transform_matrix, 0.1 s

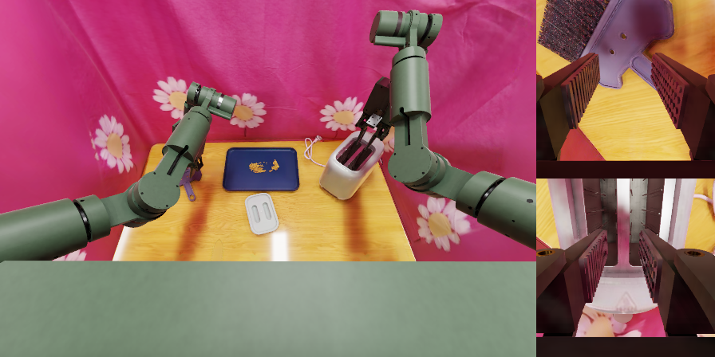R 552 -317 191, 0 0 -100, 68 73 0, 27. L 515 316 75, -6 35 -93, -41 -86 -30, 43. Camera 63 7 745, 53 0 -85, 0 -100 0
right matrix: -0.734 0.679 0.003 0.552 0.679 0.734 0.003 -0.317 0.000 0.005 -1.000 0.191; gripper: 0.027
left matrix: 0.912 -0.406 -0.059 0.515 -0.361 -0.863 0.352 0.316 -0.194 -0.300 -0.934 0.075; gripper: 0.043

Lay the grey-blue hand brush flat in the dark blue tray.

right matrix: -0.734 0.679 0.002 0.552 0.679 0.734 0.002 -0.317 0.000 0.003 -1.000 0.191; gripper: 0.028
left matrix: 0.937 -0.344 -0.056 0.513 -0.305 -0.886 0.349 0.323 -0.169 -0.310 -0.936 0.072; gripper: 0.044
